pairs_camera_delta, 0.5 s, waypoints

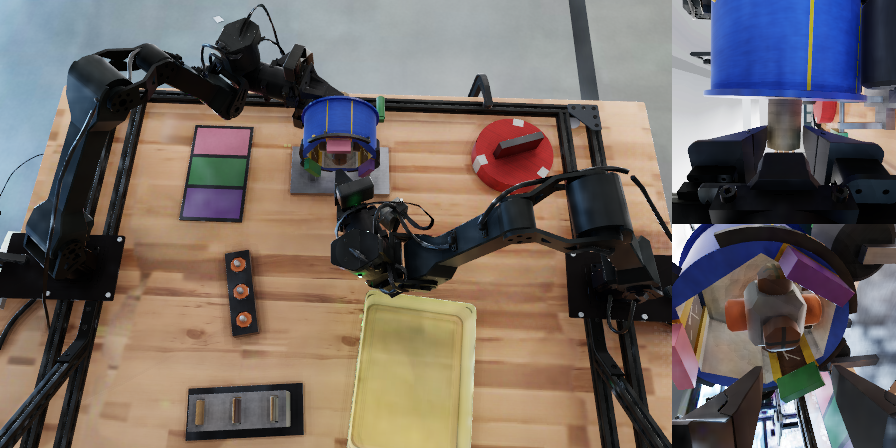R 7 -69 837, -34 -80 49, 7 50 86, 39. L 2 -216 874, 93 32 -14, 2 36 93, 30. Camera 863, -1 -37 -93

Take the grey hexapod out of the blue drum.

R: position x=-9 y=+1 z=+0 rotation rx=+2.5 ry=+0.4 rz=+0.6 grip=+1 | L: position x=+0 y=+0 z=+1 rotation rx=+0.4 ry=+0.1 rz=+0.2 grip=-30
